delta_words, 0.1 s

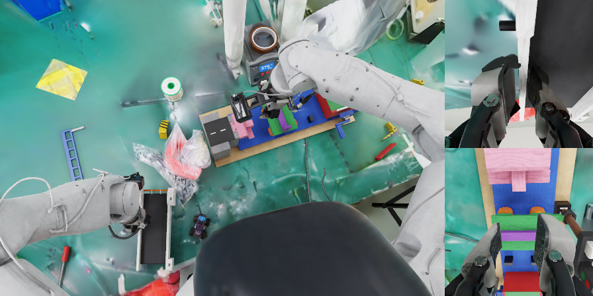R 110 849 302, -25 96 -9, -31 1 95, 33. L -253 982 -19, 1 97 -26, 100 0 1, 7. Camera 1044, 0 98 22, 100 0 0

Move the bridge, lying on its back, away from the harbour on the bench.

R right 0 tipaway 0 open 1 L left 6 down 3 near 1 tipaway 0 close 7
